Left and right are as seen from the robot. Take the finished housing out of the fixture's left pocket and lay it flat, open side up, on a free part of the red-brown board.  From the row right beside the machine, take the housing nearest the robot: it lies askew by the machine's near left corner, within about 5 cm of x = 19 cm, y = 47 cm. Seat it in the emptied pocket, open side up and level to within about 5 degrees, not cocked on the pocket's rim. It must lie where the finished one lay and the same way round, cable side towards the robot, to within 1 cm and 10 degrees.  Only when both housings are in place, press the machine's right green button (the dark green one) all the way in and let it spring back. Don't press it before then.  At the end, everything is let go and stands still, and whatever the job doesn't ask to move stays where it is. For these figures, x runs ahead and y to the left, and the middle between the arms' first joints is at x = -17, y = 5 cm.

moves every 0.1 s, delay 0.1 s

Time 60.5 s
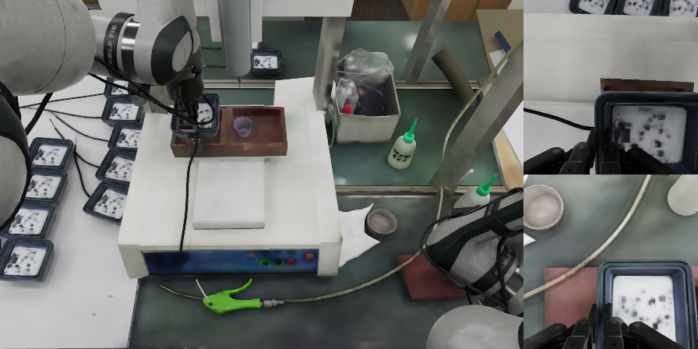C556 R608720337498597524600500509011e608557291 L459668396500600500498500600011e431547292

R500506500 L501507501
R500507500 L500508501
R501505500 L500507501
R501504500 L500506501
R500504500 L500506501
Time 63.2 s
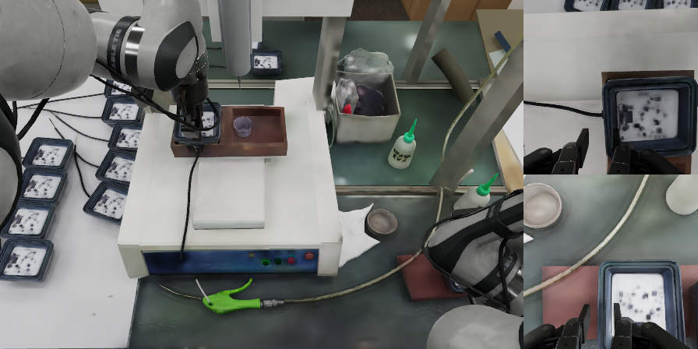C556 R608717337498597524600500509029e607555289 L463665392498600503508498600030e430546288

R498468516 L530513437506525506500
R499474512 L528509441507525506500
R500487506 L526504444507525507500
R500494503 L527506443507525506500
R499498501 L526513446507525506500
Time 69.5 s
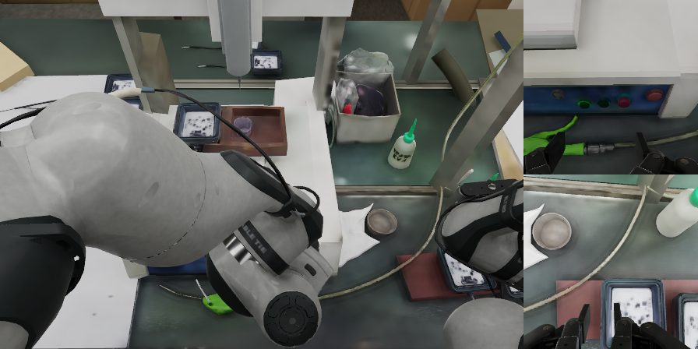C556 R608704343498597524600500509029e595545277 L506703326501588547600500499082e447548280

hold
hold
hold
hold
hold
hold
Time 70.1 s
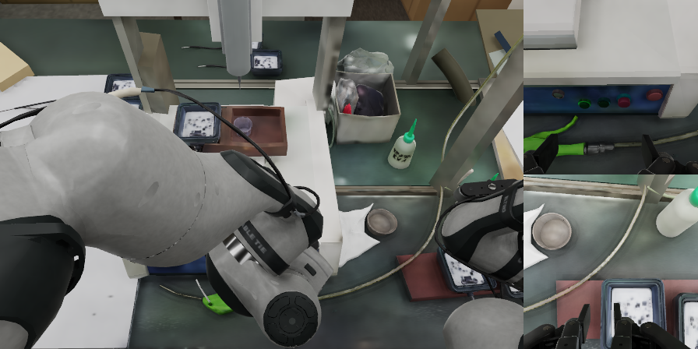C556 R608704343498597524600500509029e595545277 L506703326501588547600500499089e447548280

hold
hold
hold
hold
hold
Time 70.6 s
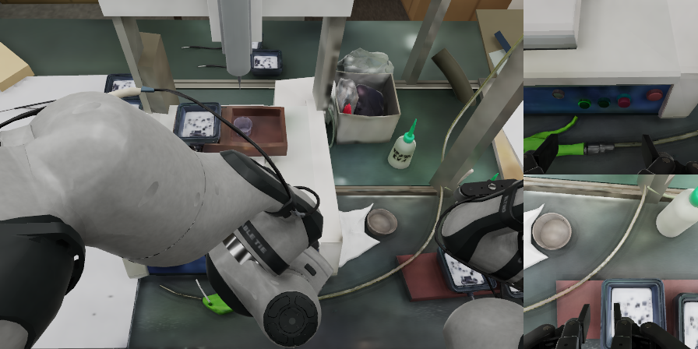C556 R608704343498597524600500509029e595545277 L506703326501588547600500499089e447548280

hold
hold
hold
hold
hold
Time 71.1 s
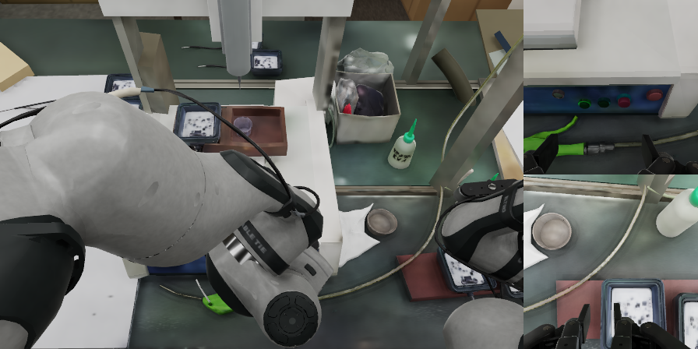C556 R608704343498597524600500509029e595545277 L506703326501588547600500499089e447548280

done
